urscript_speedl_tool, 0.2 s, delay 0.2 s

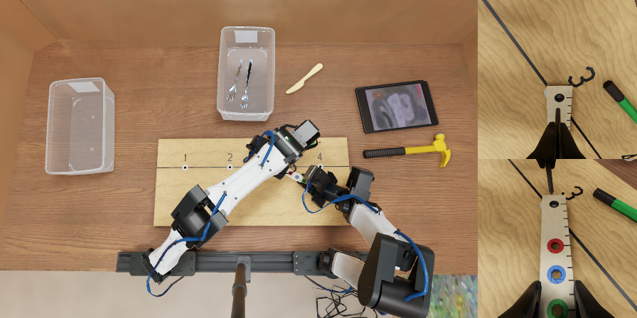R 190 884 112, -66 62 43, 55 -1 84, 26. L 106 837 159, 5 100 4, 52 -6 85, 4. Camera 919, -2 98 20, 100 2 0

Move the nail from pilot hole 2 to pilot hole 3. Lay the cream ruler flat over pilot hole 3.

speedl(in_tool([0.001, 0.001, -0.001, 0.00, 0.00, 0.00]), a=5) # right
rq_move(255) # right
speedl(in_tool([-0.001, 0.003, -0.002, 0.00, 0.00, 0.00]), a=5) # left
rq_move(255) # left
